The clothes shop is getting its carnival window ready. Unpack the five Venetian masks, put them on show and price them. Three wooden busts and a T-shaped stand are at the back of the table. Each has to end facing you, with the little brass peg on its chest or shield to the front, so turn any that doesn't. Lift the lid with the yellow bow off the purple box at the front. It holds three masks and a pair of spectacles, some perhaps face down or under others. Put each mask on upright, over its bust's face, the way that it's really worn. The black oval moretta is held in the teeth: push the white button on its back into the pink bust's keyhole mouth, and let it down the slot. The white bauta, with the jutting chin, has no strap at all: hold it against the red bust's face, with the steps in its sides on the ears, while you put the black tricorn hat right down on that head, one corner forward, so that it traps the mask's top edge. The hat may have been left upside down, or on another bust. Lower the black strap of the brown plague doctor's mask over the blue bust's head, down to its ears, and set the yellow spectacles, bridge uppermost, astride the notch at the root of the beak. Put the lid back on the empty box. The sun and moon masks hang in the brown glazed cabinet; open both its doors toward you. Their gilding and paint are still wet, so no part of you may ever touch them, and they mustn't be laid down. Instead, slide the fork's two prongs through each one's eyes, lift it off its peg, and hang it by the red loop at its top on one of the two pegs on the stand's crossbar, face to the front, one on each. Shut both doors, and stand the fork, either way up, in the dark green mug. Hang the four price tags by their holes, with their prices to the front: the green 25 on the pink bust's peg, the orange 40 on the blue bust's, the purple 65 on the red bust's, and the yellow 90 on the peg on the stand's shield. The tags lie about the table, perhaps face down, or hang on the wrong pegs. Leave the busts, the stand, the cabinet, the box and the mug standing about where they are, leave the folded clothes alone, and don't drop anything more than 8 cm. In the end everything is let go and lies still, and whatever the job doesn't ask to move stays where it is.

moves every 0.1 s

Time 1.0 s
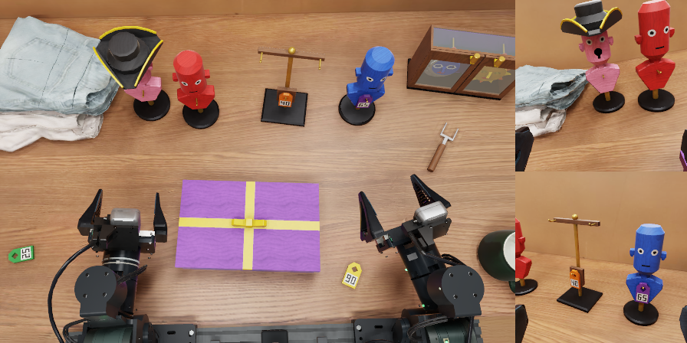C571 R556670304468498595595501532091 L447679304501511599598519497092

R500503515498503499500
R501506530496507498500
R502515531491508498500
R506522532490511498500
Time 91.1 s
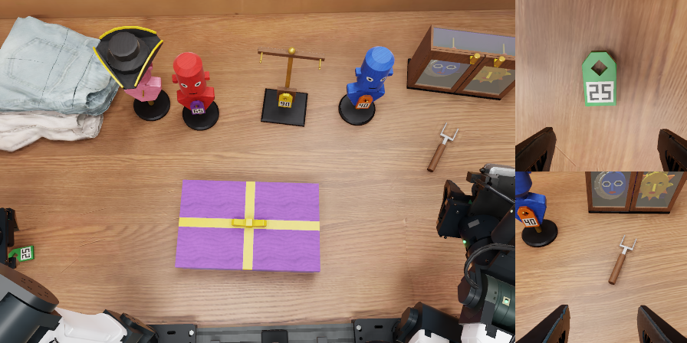C571 R589674304513557582599500485041 L385709286499600502483498599064

L502507493497498499500
L501506494497498499500
L500504496
L500502498
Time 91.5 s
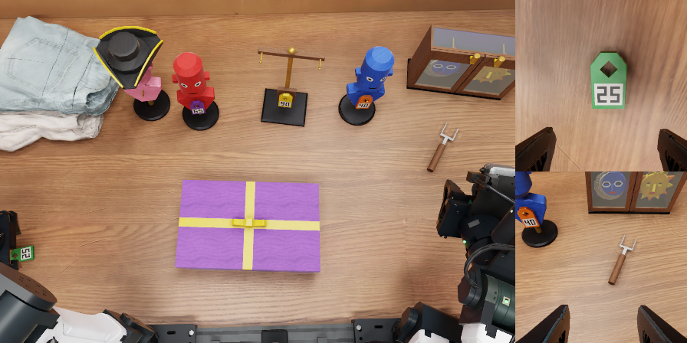C571 R589674304513556582599500485041 L386711285500600500481500598064

hold
hold
hold
L500506501
L500511502501500499500
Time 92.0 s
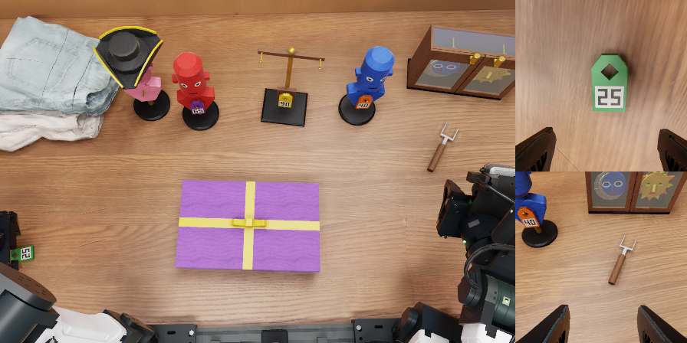C571 R589673304513556582599500485041 L385712285500600499481501598064

L500515501
L501516501
L501515502
L501513503
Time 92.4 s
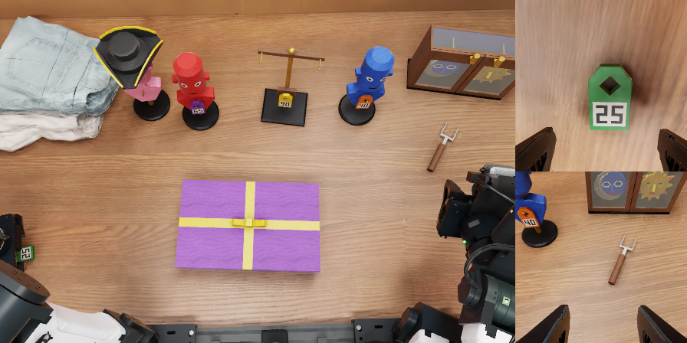C571 R589673304513556582599500485041 L385717284500600499481501598064

L501510503501500499500
L501506503
L501505503
L500506503
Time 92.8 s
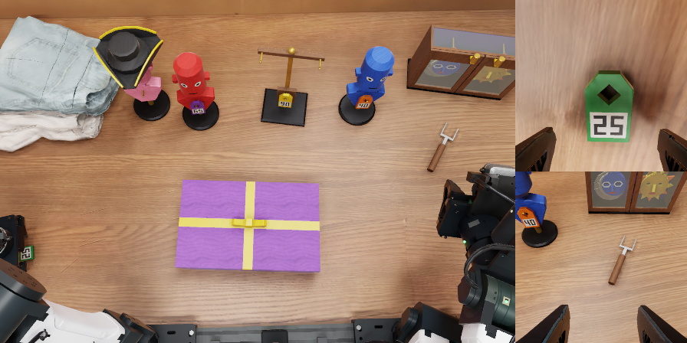C571 R589673304513556582599500485041 L385720285500600499480501598064

L501508503
L501508502
L502505502
L501502502
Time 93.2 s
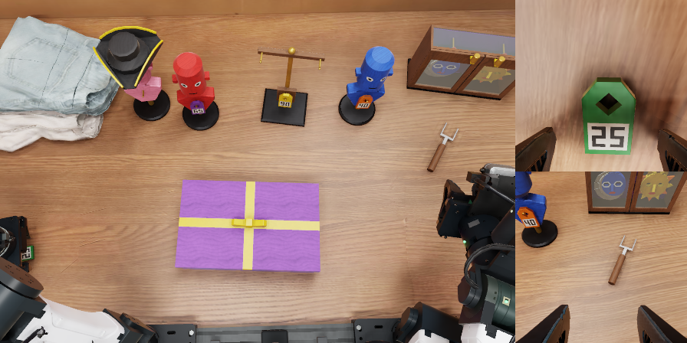C571 R589673304513556582599500485041 L385722285500600499480501598064

L501500503
L501500503
L501500503
L501500503
L501500503
L501500503
L501500502501499500495
L500500502501499500495
L501500501501500500490
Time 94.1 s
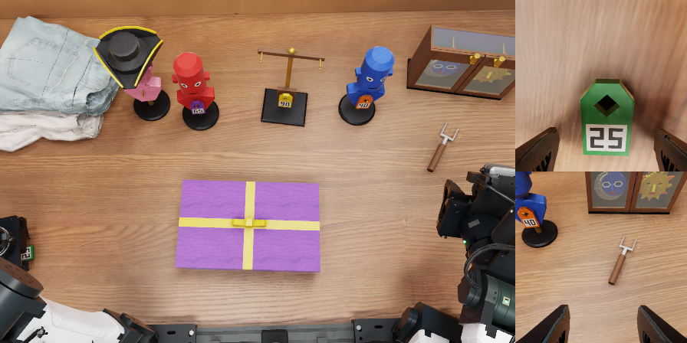C571 R589673304513556582599500485041 L384722285500600499480501598057

L501500501501500500490
L501500500500500500490
L501500499500500500490
L501500499500500500490
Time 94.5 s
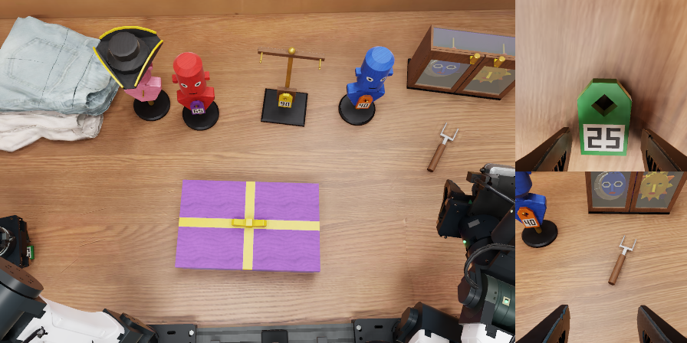C571 R589673304513556582599500485041 L384722285500600500480500598043

L501500499500500500490
L501500499500500500490
L501500499500500500490
L501500499500500500490
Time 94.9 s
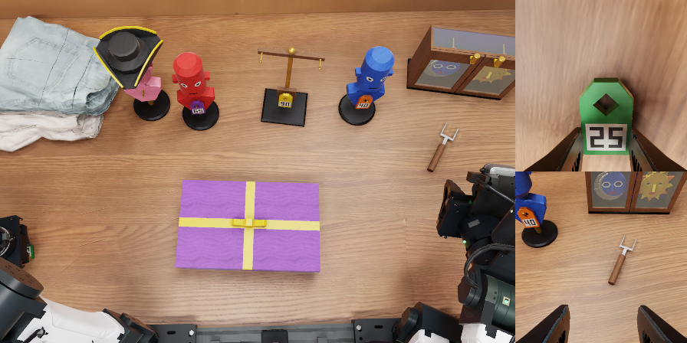C571 R589673304513556582599500485041 L384722285500600500480500598028

L501500500500500500490
L501500500500500500490
L501500499500500500495
L501500499500500500495
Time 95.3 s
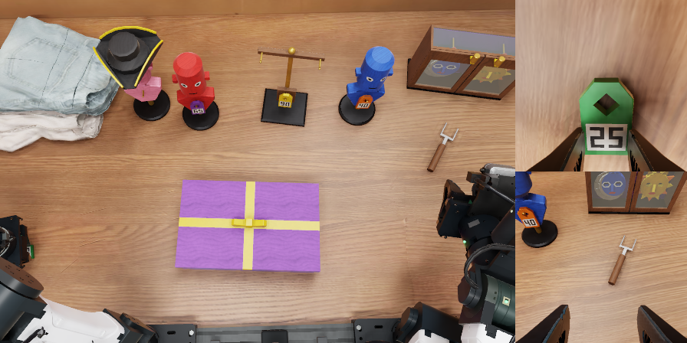C571 R589673304513556582599500485041 L384722285500600500479500598027

L501500499500500500495
L501500500500500500505
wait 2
L496481501499502502500
L492462503499504505500
L495460508502506508500
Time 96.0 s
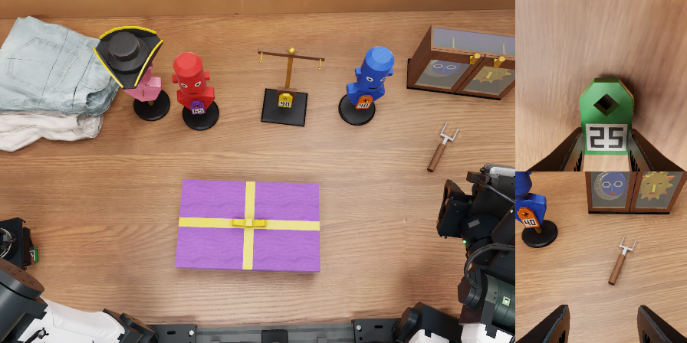C571 R589673304513556582599500485041 L387720283504600497480503598027

L491462518507508514500
L502473523508513515500
L512484525508516515500
L521491525508517514500
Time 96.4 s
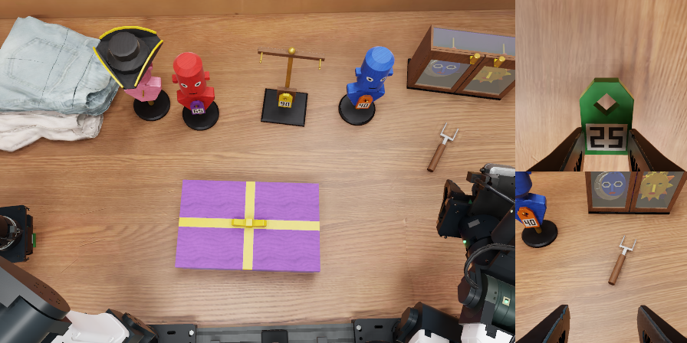C571 R589673304513556582599500485041 L390714291491599508492491599027

L522492525508517514500
L522491525508517514500
L521490525508517514500
L520489525509517515500
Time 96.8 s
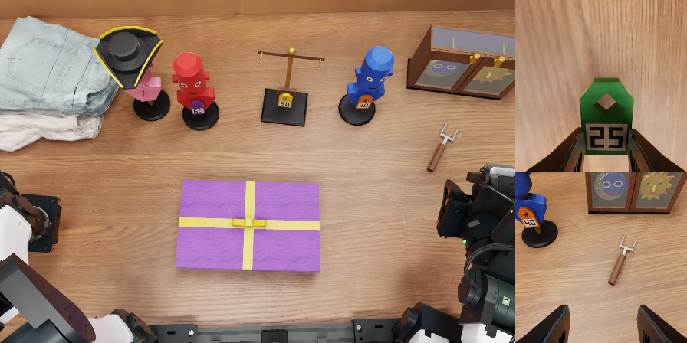C571 R589673304513556582599500485041 L398714298482596520509481598027

L519488525509517516500
L520488525508517517500
L520487525508517517500
L519487524508517518500
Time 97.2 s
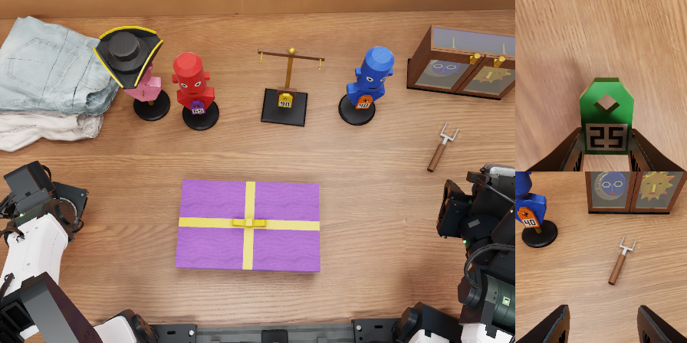C571 R589673304513556582599500485041 L408713308474589537533472590027

L518487524509517518500
L518488524509517518500
L519488523508516518500
L519488523508516518500
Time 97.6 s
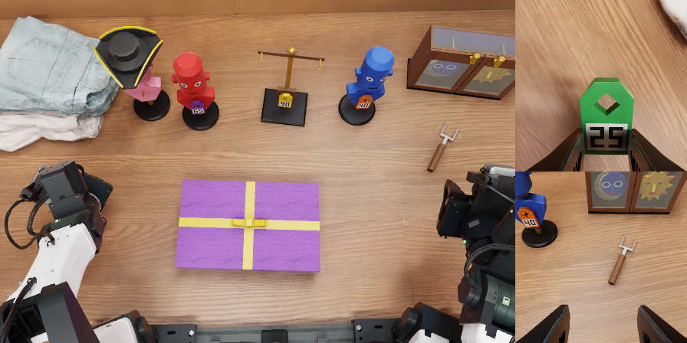C571 R589673304513556582599500485041 L416712316470579554553468578027

L519487524508516519500
L519488524508516519500
L519490524508516519500
L520495522506515518500
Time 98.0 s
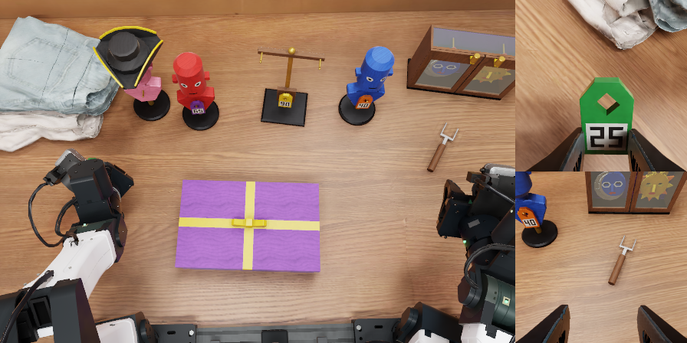C571 R589673304513556582599500485041 L424709326469564570572467562027

L521497522505515518500
L521497523506515519500
L521496523506515519500
L522498522505516519500
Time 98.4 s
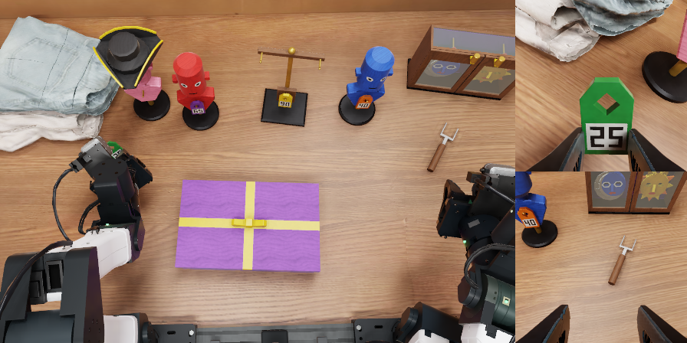C571 R589673304513556582599500485041 L433707334474551582585473544027

L523497523506517519500
L524497524507517519500
L526498524506517519500
L526499523506517519500
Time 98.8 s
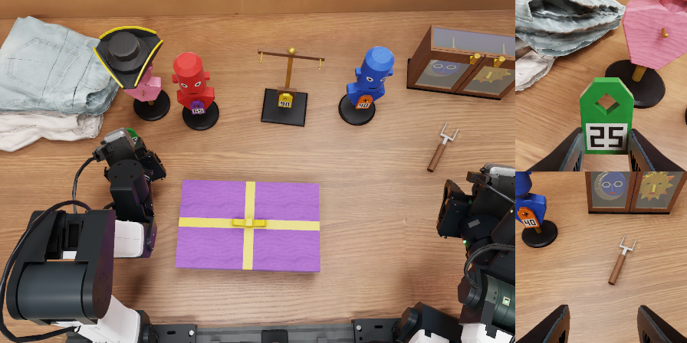C571 R589673304513556582599500485041 L440707341480539590595484528027

L526496525507517518500
L519494521505513514500
L513491525505510511500
L508487529507508510500
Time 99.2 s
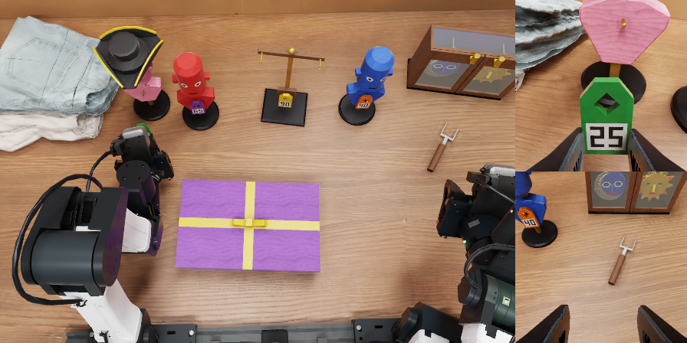C571 R589673304513556582599500485041 L444708345487534593599494516027

L506488529507507508500
L503490525505505506500
L500490523504503505500
L499489522504502504500
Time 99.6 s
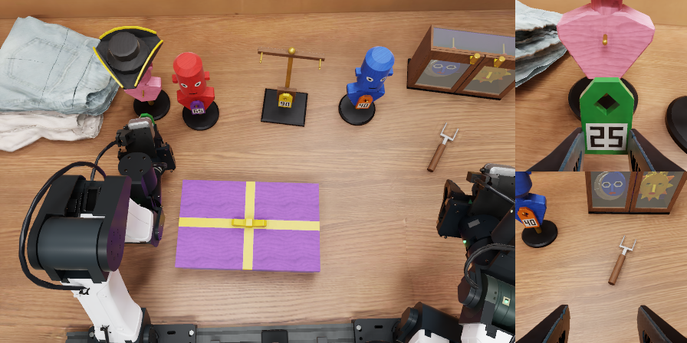C571 R589673304513556582599500485041 L446708349490531595599497511027

L497491521503501503500
L496493519503500503500
L495492519503500502500
L496492518503500502500
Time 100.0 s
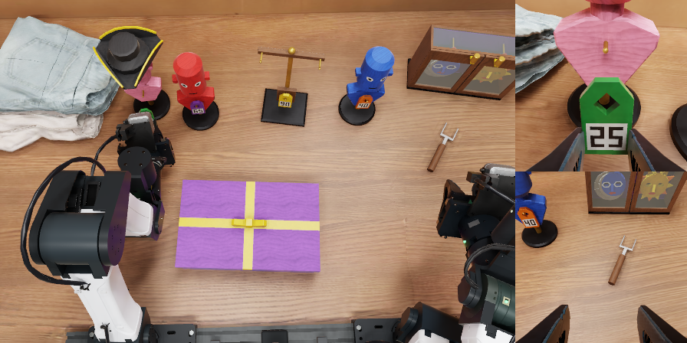C571 R589673304513556582599500485041 L445708352489530595599498512027

L496491516503500502500
L498492513503501502500
L498492511502501502500
L499492511502501502500
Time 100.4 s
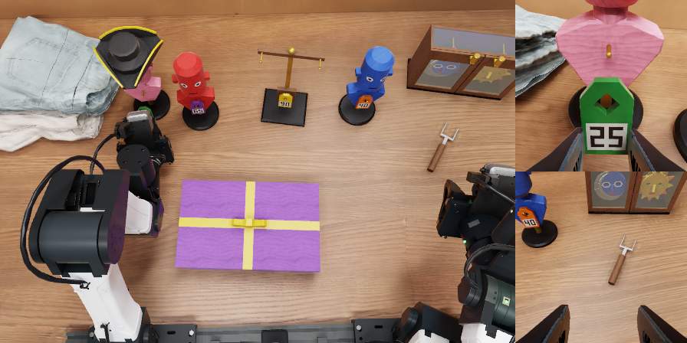C571 R589673304513556582599500485041 L445708353489531595599498512027

L499491512503501502500
L499490512503501502500
L499492509502500502500
L499497505
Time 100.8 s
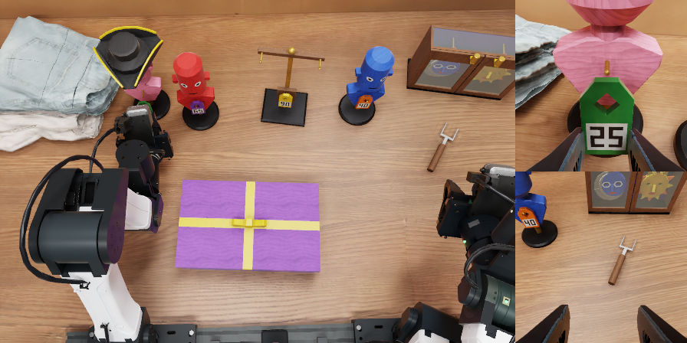C571 R589673304513556582599500485041 L444706356490529595599499511027

L500498502
hold
hold
hold
L499498503501500500500
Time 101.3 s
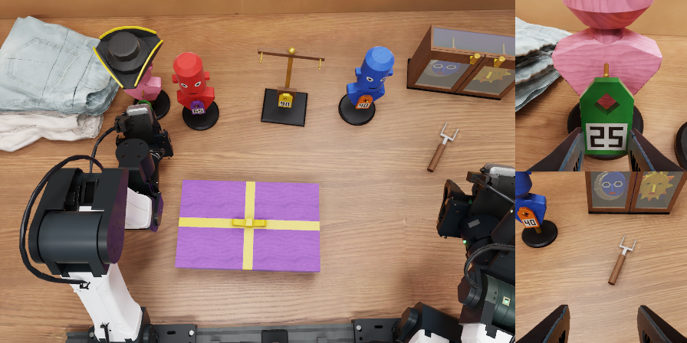C571 R589673304513556582599500485041 L444706356490528595599499511027

L498497506502500500500
L498497508
L498499505
L499500502
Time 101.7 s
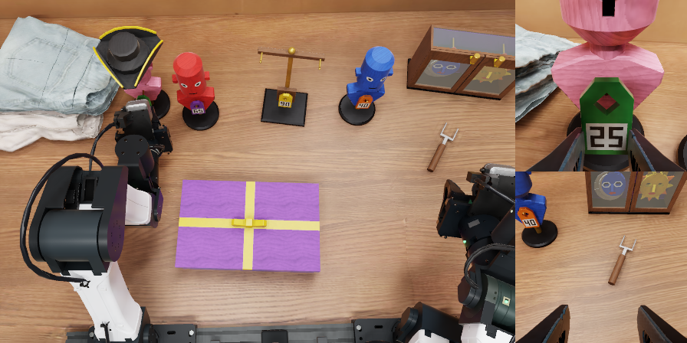C571 R589673304513556582599500485041 L444705358489526596599499511027

L499502500
L499502500
L499502500
L499502500
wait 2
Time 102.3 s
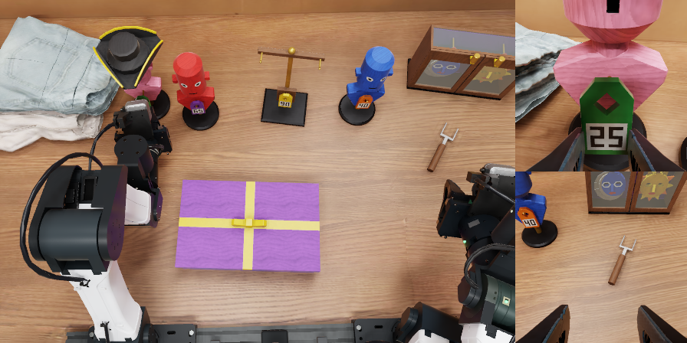C571 R589673304513556582599500485041 L444705358489527596599499511027

hold
hold
L502500503501500500500
L503500506
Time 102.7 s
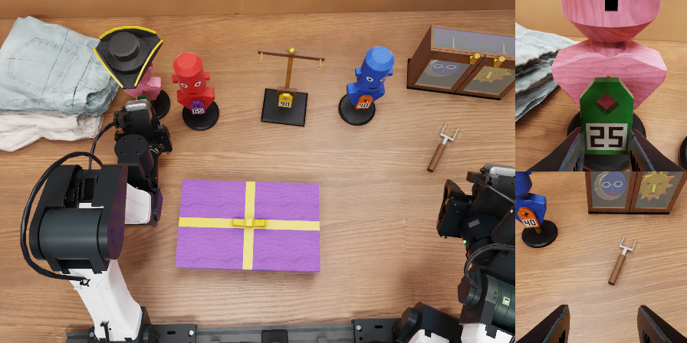C571 R589673304513556582599500485041 L444706359489527596599499511027

L501500507501499500500
L499498507
L497499506502498500500
L498500506
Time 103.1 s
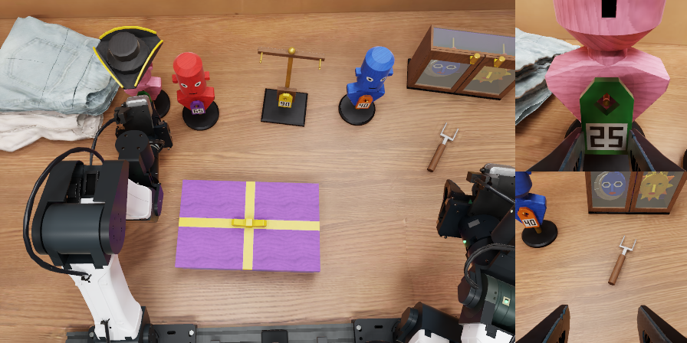C571 R589673304513556582599500485041 L444706361489526596599499511027

L498501506
L498499505
L498498503
L498499501
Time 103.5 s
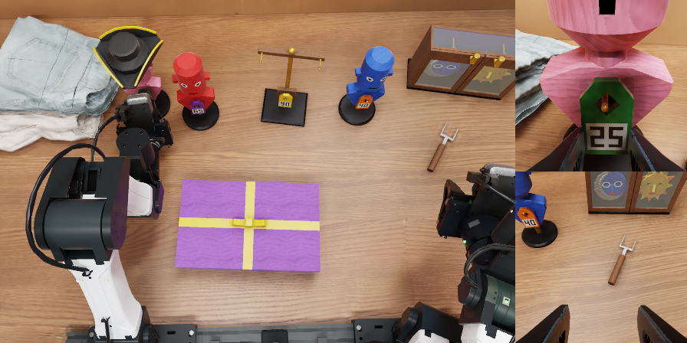C571 R589673304513556582599500485041 L444706363489526596599499511027

L498499500
L498499500
L498499500
hold
L499499500501499500516
L499499500501499500516
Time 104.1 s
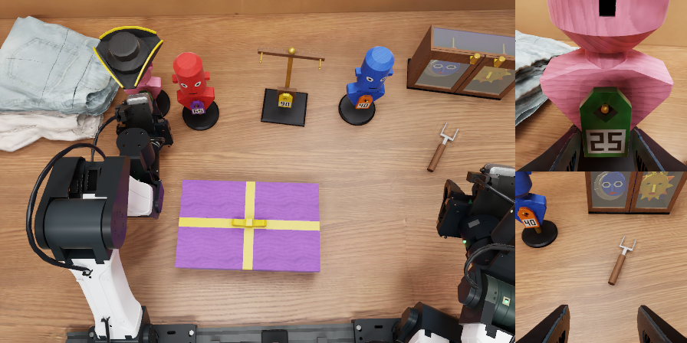C571 R589673304513556582599500485041 L444706363489525596599499511037

L499499500500499500509
hold
hold
hold
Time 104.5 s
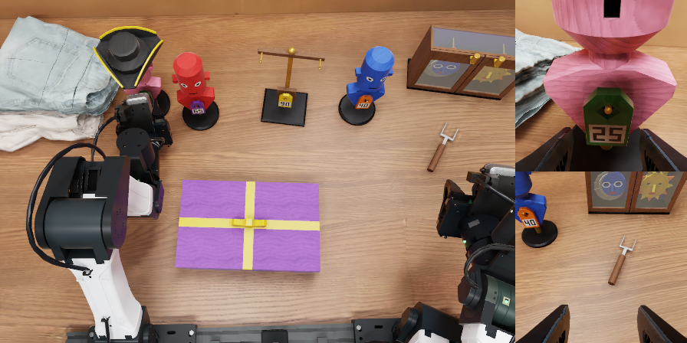C571 R589673304513556582599500485041 L443706363488525596599499512042

hold
hold
hold
hold
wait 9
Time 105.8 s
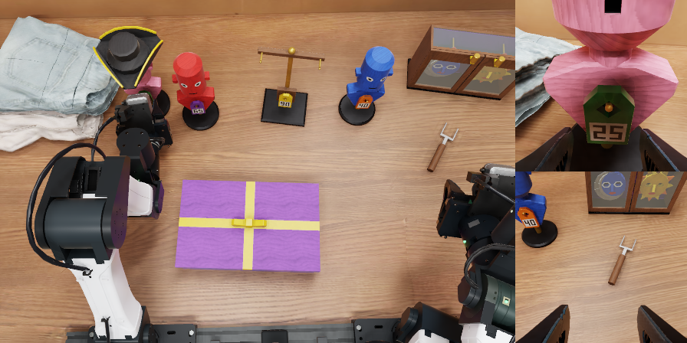C571 R589673304513556582599500485041 L443706363488525596599499512042

R491502499499495500513 L507495487501501500500
R482503498498490499513 L513491474501502499500
R482504498498490499506 L512492472
R474505497498484498500 L510492467499502499500
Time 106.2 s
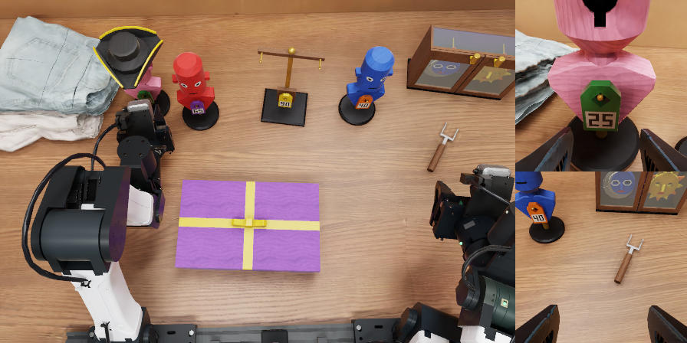C571 R586674303509557582600499490054 L445703357489524596599499511042

R466506496497479498500 L506494460
R458508495496474498500 L498492459496500499500
R456508495496472497500 L492491464495500498500
R459506495497474497500 L488487464494499498500
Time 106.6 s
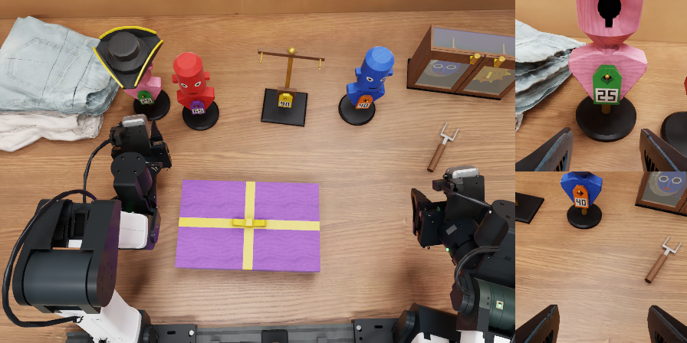C571 R575676302491560579599496513054 L444699346489529595599499512042

R462505495498476497500 L487486461493498499500
R468505496498479498500 L491486463494499499500
R470505496497481499500 L491484464494500498500
R470507495496481499500 L491487463493500498500
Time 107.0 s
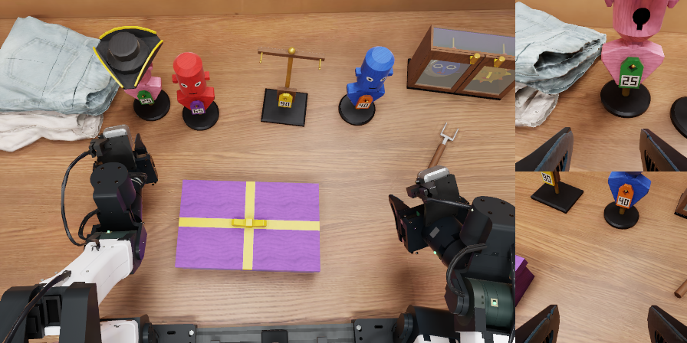C571 R566677302479562576595494531054 L440693336485536592599500516042

R470505495497481499500 L491485462493500498500
R470504495497481498500 L492485463494501498500
R470503495497481498500 L493485464494502499500
R470502495498481499500 L494482466495502499500
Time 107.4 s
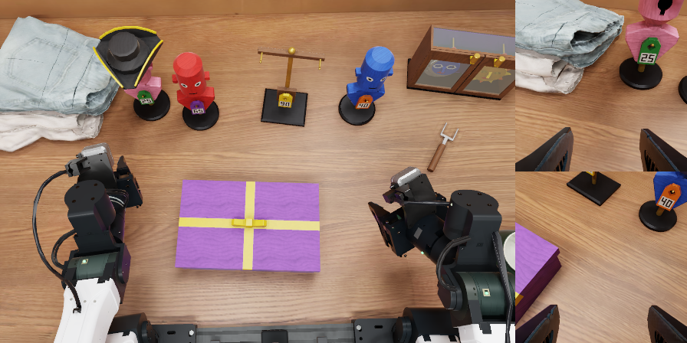C571 R557681300466566567587494550054 L434688320483547586598499520042

R479498496499486500500 L498483481498503500500
R479496497500486500500 L497477484500504500500
R475496497500484499500 L496479478496504500500
R470497496499481499500 L494476471495503500500
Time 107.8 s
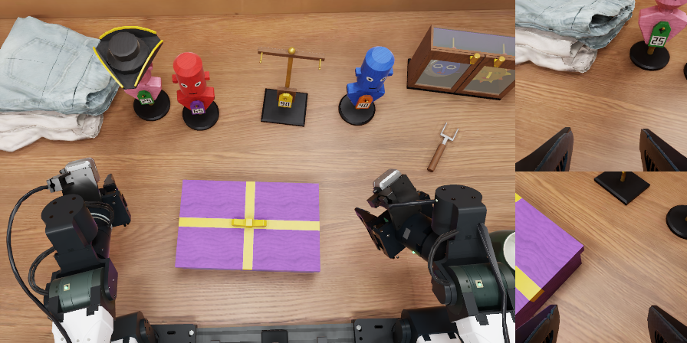C571 R550682299458568560579495561054 L431683310482554582597499523042

R478495498500486500500 L498477485500504501500
R475495498501484500500 L498477485500505501500
R469495497501480500500 L497481477495505500500
R472495498501482500500 L498483482496505501500
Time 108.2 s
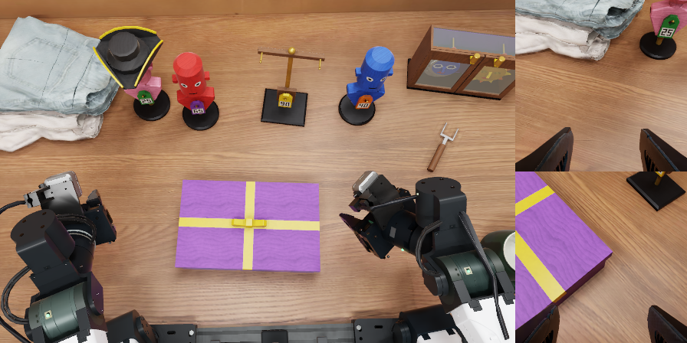C571 R543684298451571551569495573054 L428676301480558579597499525042

R469495497500480500500 L503484496502506502500
R464495496500477500500 L506493503502506501500
R458496496500474500500 L505499502500505500500
R457497495500473500500 L504500502499504500500
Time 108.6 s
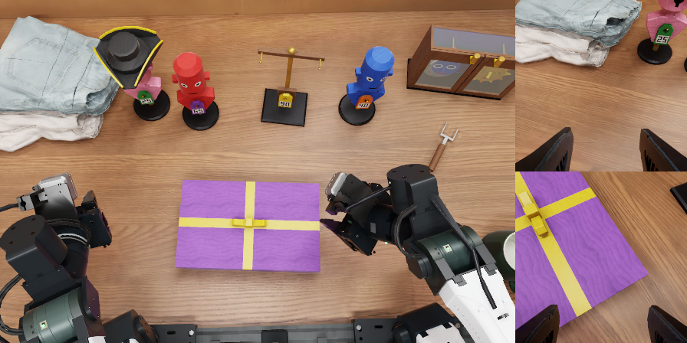C571 R533686297443574536551497586054 L428673301481556581597500523042

R457497494500473500500 L504500502500504500500
R457496494500472500500 L503499502500503500500
R457495494500472501500 L502499502
R457496493500472501500 L501500502
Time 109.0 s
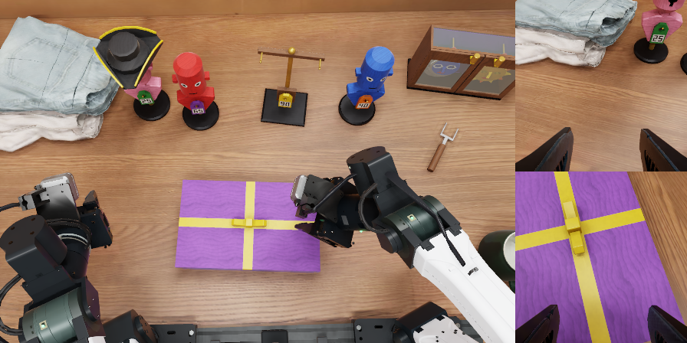C571 R520688296439577518527499596054 L429673301483556581598500520042

R460500493500476501500
R466503493499480502500
R474503494499486502500
R478503497501490503500
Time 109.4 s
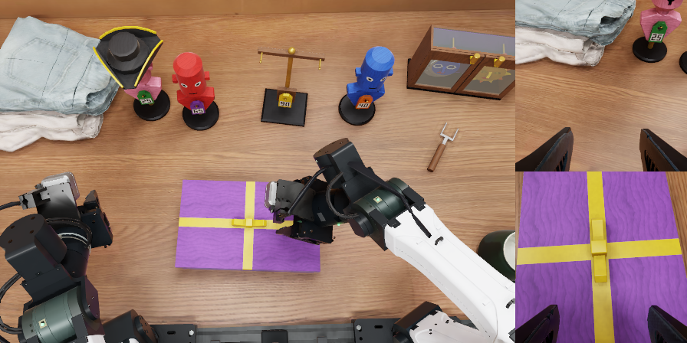C571 R512691295438578506510501599054 L429673301484556581598500520042

R481502499501493503500
R484504498500495502500
R486504498499497502500
R488504498499498502500
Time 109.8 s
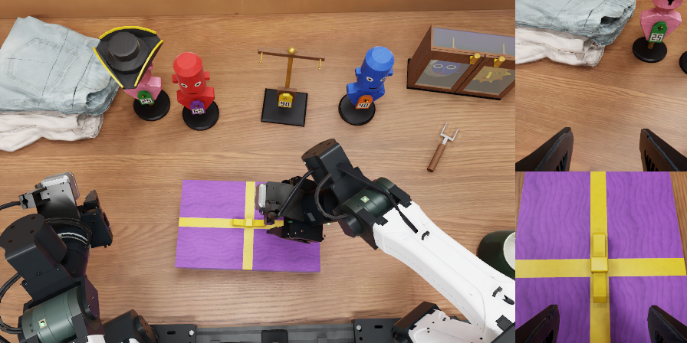C571 R508692295436577505506499600054 L429673301484556581598500520042

R490506497
R491508496
R492510496
R495510495497499499500
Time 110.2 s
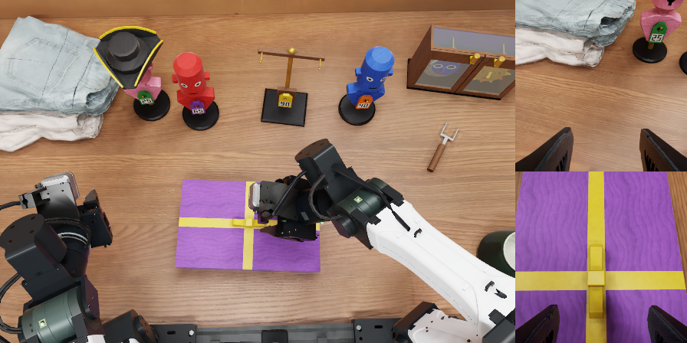C571 R505693296435576505506498600054 L429673301484556581598500520042

R498509495497499499500
R499507495
R499507495
R499507495
R499507494
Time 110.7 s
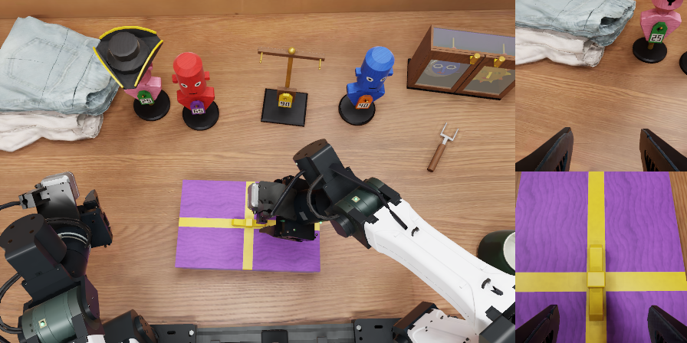C571 R505694296435576505506498600054 L429673301484556581598500520042

R499506494
R500504496
R500502497
R500501498
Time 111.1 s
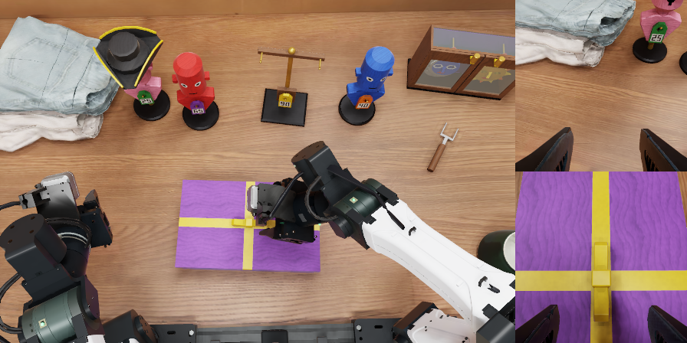C571 R505695295436577504505500600054 L429673301484556581598500520042

hold
hold
hold
hold
R495504499
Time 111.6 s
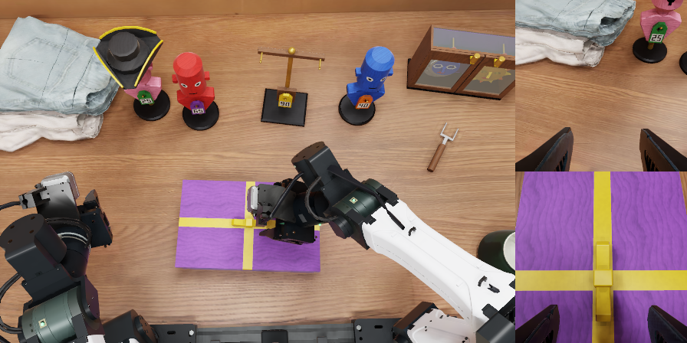C571 R504695295436576503505500600054 L429673301484556581598500520042

R492508500
R490513500
R491514500
R492513500
